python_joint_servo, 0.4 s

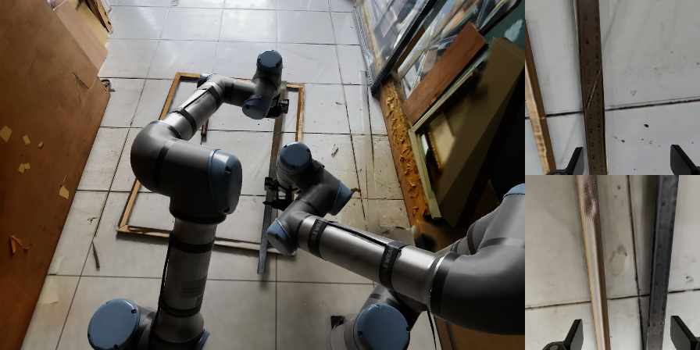R joints -40 -85 -130 -46 78 234, 413 -103 125, 25 -2 -97, 9 100 0, 77. L joints -106 -132 -67 -56 93 169, 751 -40 126, 25 -2 -97, 10 100 1, 76. Camera -108 -19 1023, 55 0 -84, 2 -100 2
right.servo_j([-0.697, -1.478, -2.277, -0.805, 1.361, 4.090])
right.gripper.move(0.077)
left.servo_j([-1.855, -2.303, -1.174, -0.983, 1.619, 2.955])
left.gripper.move(0.076)

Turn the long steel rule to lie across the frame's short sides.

right.servo_j([-0.759, -1.350, -2.278, -0.924, 1.364, 4.026])
right.gripper.move(0.087)
left.servo_j([-1.824, -2.174, -1.299, -0.984, 1.611, 2.985])
left.gripper.move(0.088)
